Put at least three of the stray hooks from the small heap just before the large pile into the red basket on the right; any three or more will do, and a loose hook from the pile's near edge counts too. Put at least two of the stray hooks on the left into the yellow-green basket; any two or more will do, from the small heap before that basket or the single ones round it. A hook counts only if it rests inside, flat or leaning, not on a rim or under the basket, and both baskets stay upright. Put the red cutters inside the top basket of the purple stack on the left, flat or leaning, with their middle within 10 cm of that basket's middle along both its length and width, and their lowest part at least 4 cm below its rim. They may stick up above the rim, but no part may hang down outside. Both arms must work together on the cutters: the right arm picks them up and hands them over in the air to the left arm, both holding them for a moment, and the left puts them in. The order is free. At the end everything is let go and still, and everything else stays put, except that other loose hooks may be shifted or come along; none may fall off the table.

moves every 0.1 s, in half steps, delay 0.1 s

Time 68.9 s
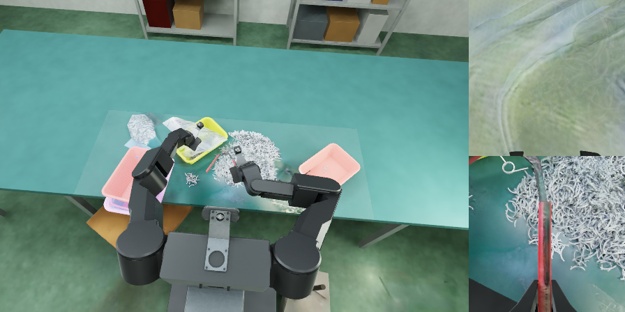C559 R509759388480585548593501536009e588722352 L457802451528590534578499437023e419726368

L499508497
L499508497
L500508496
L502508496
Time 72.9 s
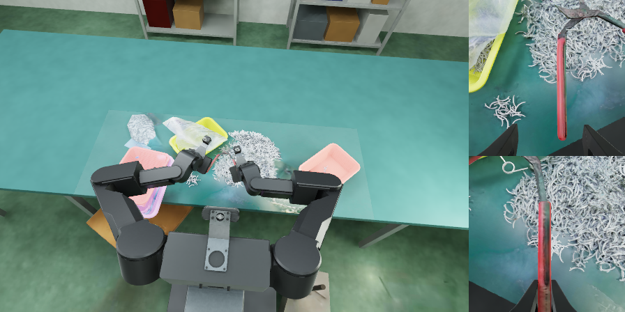C559 R509760388481585549594501535009e588718354 L474747392526585545586500450045e390716358

L511502488
L513500493e508478514
L511500497e507480513
L505502496
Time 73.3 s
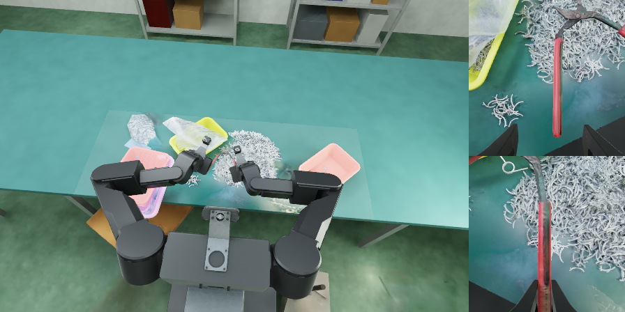C559 R509760388481585549594501535009e588718354 L475747391526585545586500449045e390714359

L504504497
L504506497
L504506497
L502506496
L504506497
L504506497
L504506497
L504506497
L502506496
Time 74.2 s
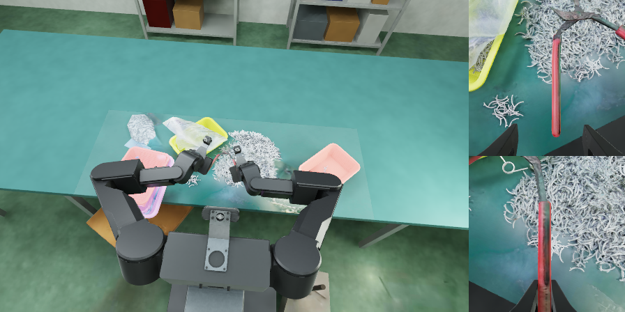C559 R509760388481585549594501535009e588718354 L475747391526585545586500449045e391713360

L502506496
L504506497
L504506497
L512528507
L521552516
L523572520
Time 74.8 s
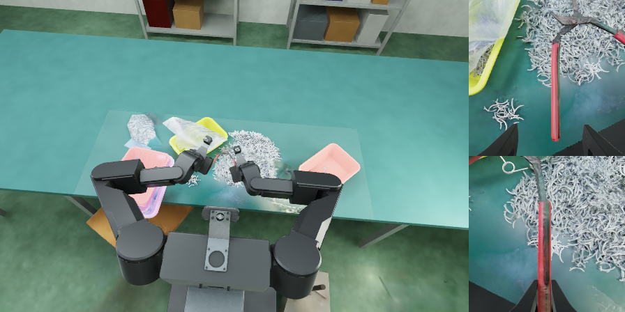C559 R509760388481585549594501535009e588718354 L478750393528584547586501448045e392715360

L519582520495498502500
L510562519
L506550515496496503500e514516503
L502530508498498504460e511506504
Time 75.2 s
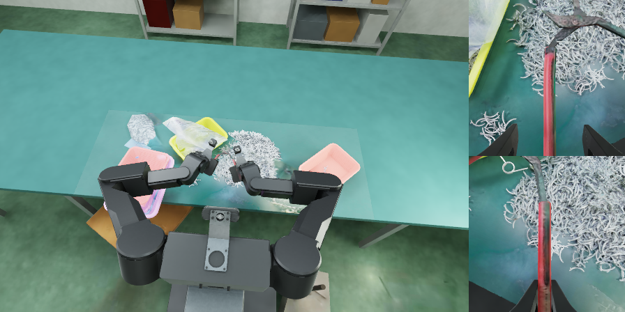C559 R509760388481585549594501535009e588718354 L480759397527584547586501449038e395719360

L503520499495500504460
L502510501497500501470
L502508501498498499490
L499508502497498501492
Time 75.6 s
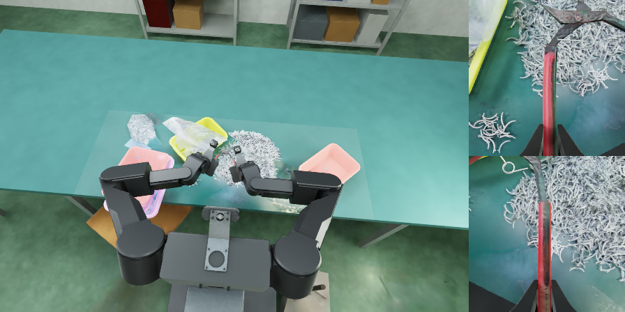C559 R509760388481585549594501535009e588718354 L481760397527585546586501449009e396720360

L500508500497500501492
L501508503500498500492
L499508502
L500508500
L501506503
L502506501
R500500500500500500530 L502508501
R500500500500500500530 L502506501
R500500500500500500525 L502506501
R500500500500500500506 L502506501
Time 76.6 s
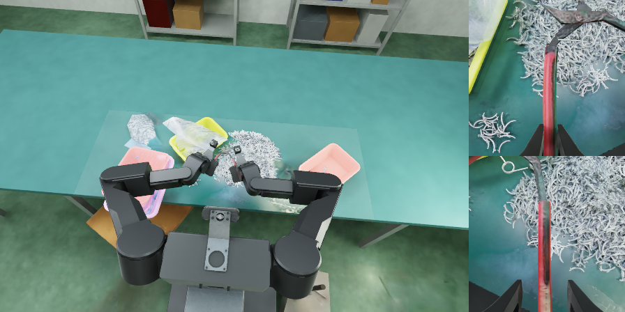C559 R509760388481585549594501535037e588718354 L481760397527585546586501449009e396720360

L502506501
L502506501
L502506501
R515478485 L502506501
R529456473 L500506500
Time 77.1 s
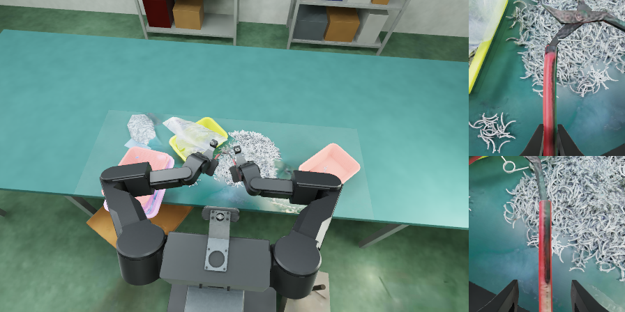C559 R509757386481586548593501536037e589716354 L481760397526585546586501449009e396720360

R526456478 L498506499
R535460478 L473498499497506505492
R537456470 L447492501495512509492
R527464480e523456495 L416486506494508511492
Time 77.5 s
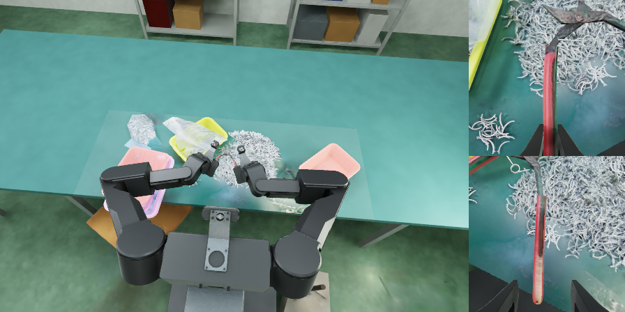C559 R514749382480586548593501536037e592711353 L479762395527587541582502443009e392718358

R515486494e512472500 L406472517500506509492
R504504497 L421464516501510507492
R504506497 L423468512500510509492
R504504497 L420470513500508509492
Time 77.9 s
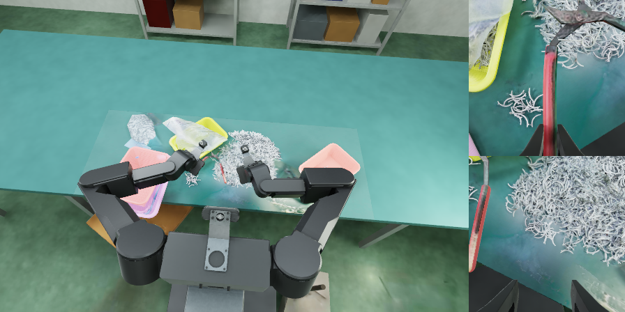C559 R515747381480585549593501536037e594706353 L461759395524590536576506435009e379710350

R504504497 L420470513500508509492
R503504499 L418472516500508509492
R503504499 L418472516500508509492
R503504499 L415474517500506509492
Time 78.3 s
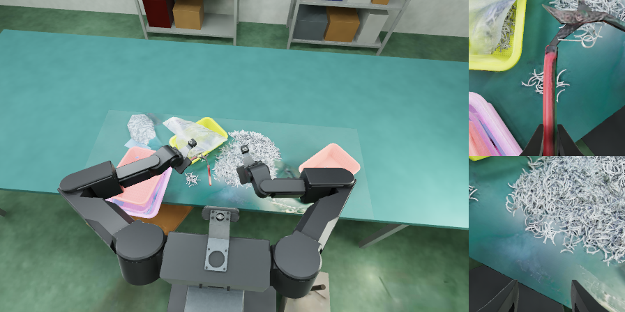C559 R515747381480585549593501536037e594706353 L448757395521593531568509427009e370702342

R504504500 L413476516497506510492
R504504500 L415480517499506511492
R504504500e499490502 L415480517500506509492
R504504500e499490502 L415484513498508508492
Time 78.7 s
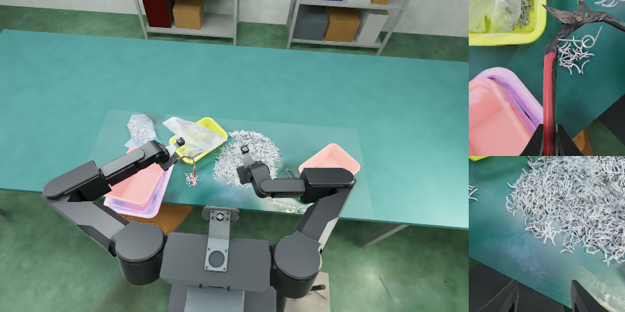C559 R515748381480585548593502536037e594706353 L435756396517595527561511422009e365697336

R504500500 L413486514497506510492
L413490514497506510492
L416492511498508508492
L412496511497506510492
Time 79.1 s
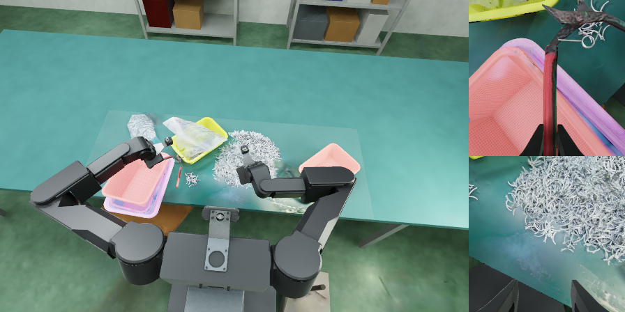C559 R515748381480585548593501536037e594705353 L421755397514597522552512415009e362693330

L409496512499506511492
L413496514499506511492
L412496511499506511492
L411496513499506511492
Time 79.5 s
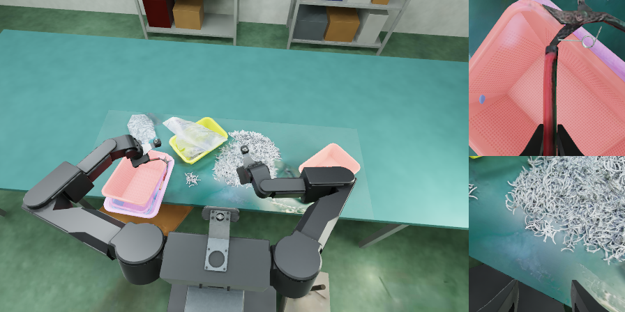C559 R515748381480585548593501536037e594705353 L404757398508598518542513410009e360691327

L413496509497506510492
L417510509499506511492
L422522509500504509492
L443542503497500505492
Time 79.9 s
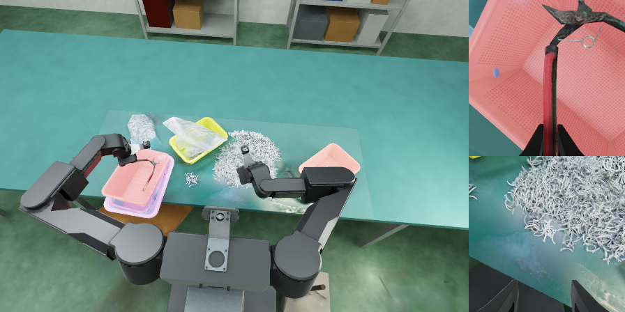C559 R515748381481586548593501536037e594705353 L391760400503599517534515407009e360692326

L462558499498498504492e501526503
L482576492e503536506
L501578494
L505564503
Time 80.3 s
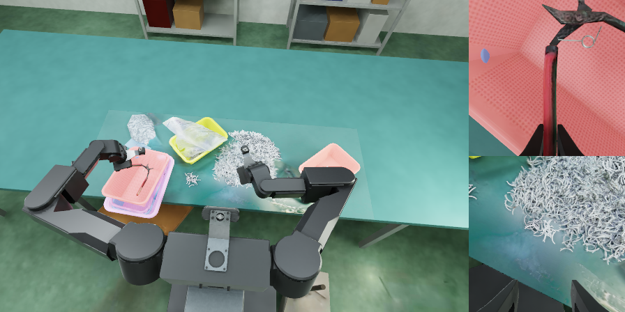C559 R515748381481585548593501536037e594705353 L387773399501599515534514407009e360695327

L502562501
L496556498
L497550494
L497536496
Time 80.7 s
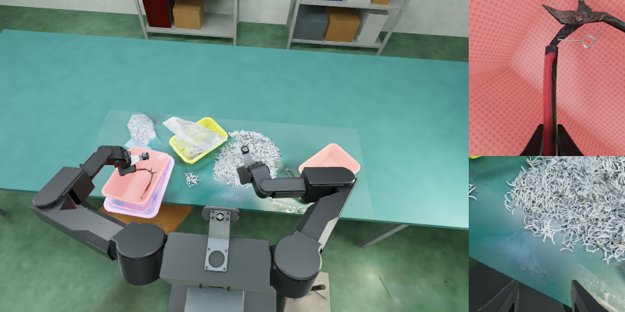C559 R515748381481585548593501536037e594705353 L387784400502599516534515407009e362700330

L497532496
L497520496
L498510495
L497504496498500499522
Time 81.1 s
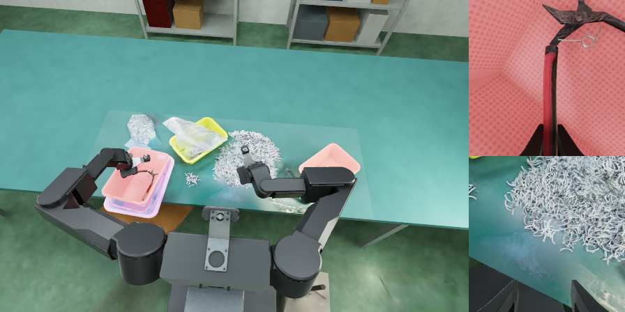C559 R515748381481585548593501536037e594705353 L387786400502599516534514407009e363701331

L497504496498500499522
L497504496499500502518
L498504495
L500502496
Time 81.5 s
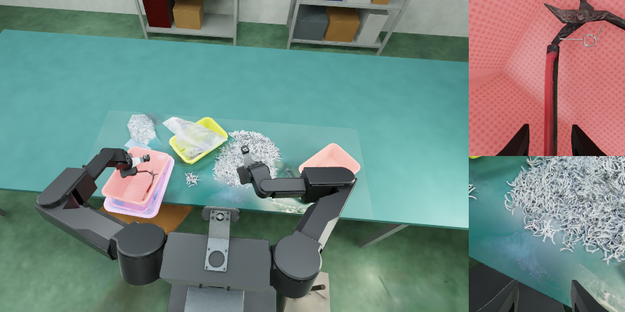C559 R515748381481585548593501536037e594705353 L387787400502599516535515407029e363701331

L501504494
L500502496
L500474496
L500446496
L506420501
L499406506
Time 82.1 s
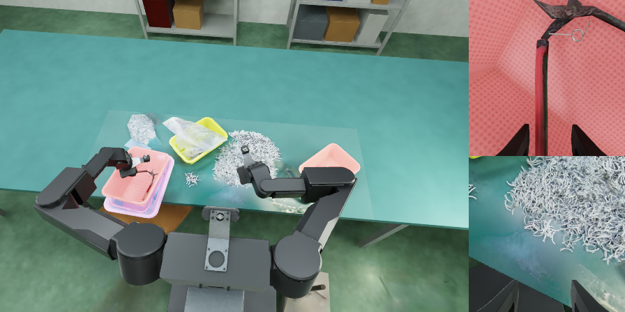C559 R515748381481585548593501536037e594705353 L387781398500599513534512407029e362699330

L499414506505500498500
L506420501505500496507
L510426499505500496507
L505432498e489486478
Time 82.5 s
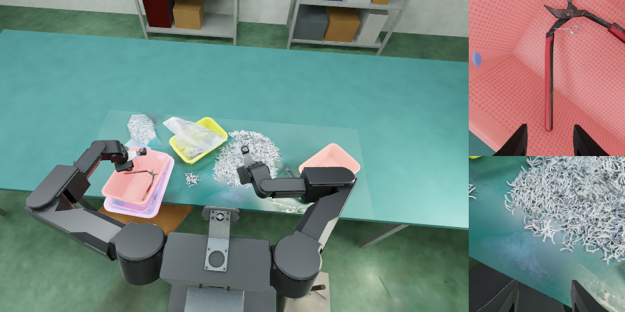C559 R515748381481585548593501536037e594705353 L388768398501599513535512407035e360694327

L505444498e490490481
L507464499
L505474491500502500505
L504470493500502500505
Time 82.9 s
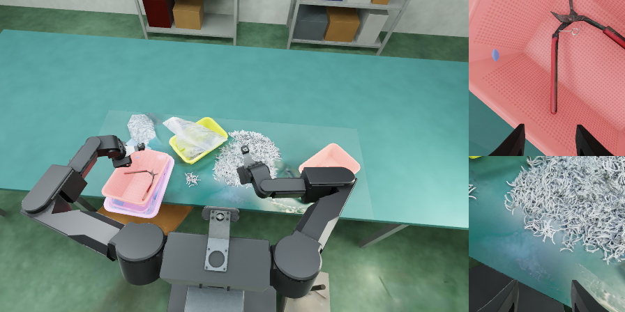C559 R515748381481585548593501536037e594705353 L388761398501599514535513407037e359693325

L504466497
L504470497
L502472496
L502472496
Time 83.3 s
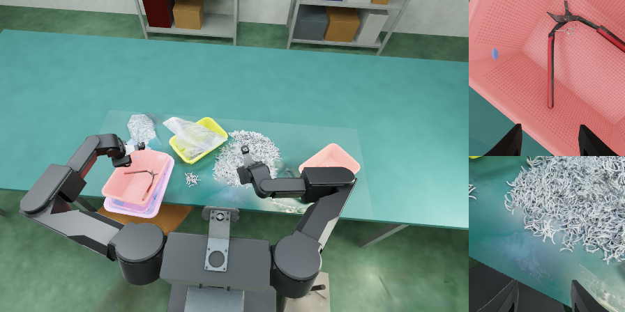C559 R515748381481585548593501536037e594705353 L389758397501599514534513407039e359692324

L501470498
L502476496
L501482498
L501486498
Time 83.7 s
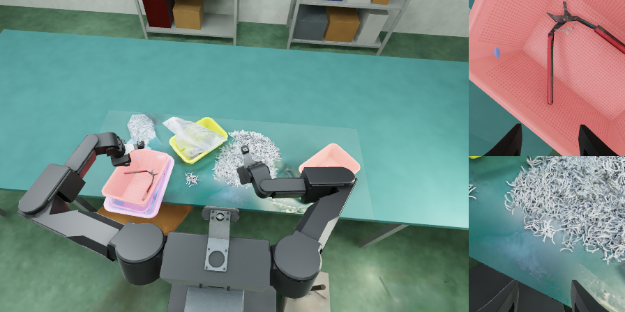C559 R515748381481585548593501536037e594705353 L389756397501599514534513407039e358691324

L498486499
L498486499
L498490499
L500492500
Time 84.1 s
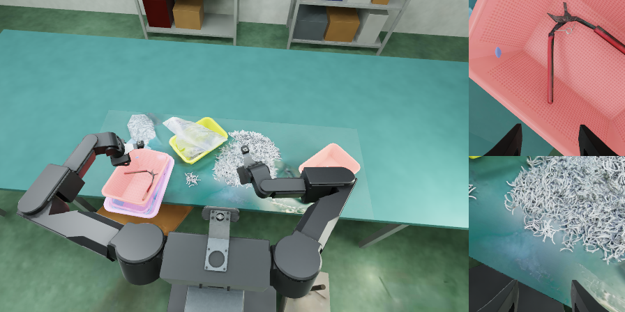C559 R515748381481585548593501536037e594705353 L389755397501599515535513407039e358691323

L500492500
L500492500
L500492500
L500492500
L501494498
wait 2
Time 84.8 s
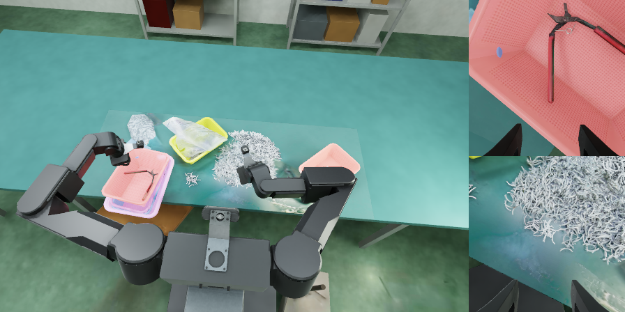C559 R515748381481585548593501536037e594705353 L389754397501599515534514407039e358691323

hold
hold
hold
hold
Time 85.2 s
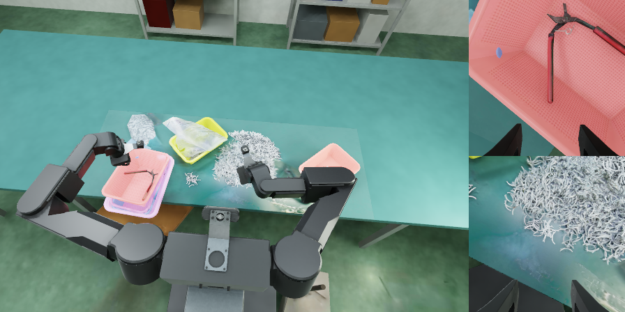C559 R515748381481585548593501536037e594705353 L389754396501599515534514407039e358691323

hold
hold
hold
hold
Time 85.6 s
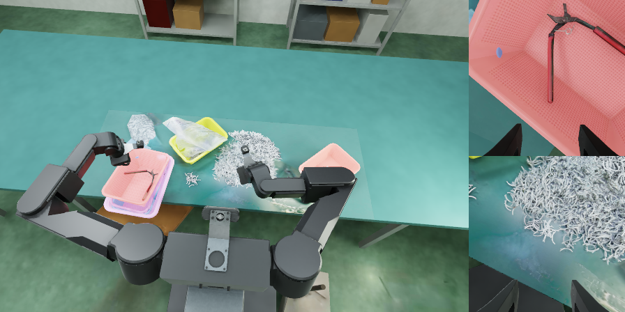C559 R515748381481585548593501536037e594705353 L389754397501599515534514407039e358691323

hold
hold
hold
hold
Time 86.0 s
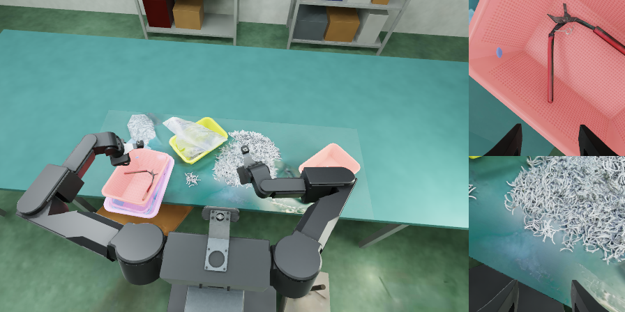C559 R515748381481585548593501536037e594705353 L389754397501599515534514407039e358691323

done
